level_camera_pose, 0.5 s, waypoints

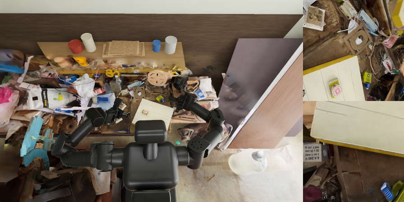R 248 1310 647, -22 98 3, 14 0 99, 40. L -195 1147 558, 39 70 59, 84 0 -55, 106. Camera 1321, 1 87 49, 100 -2 0
R562827412478598503514500599040 L451787390539570559584500445106

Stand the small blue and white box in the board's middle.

R562828412479598503513500599030
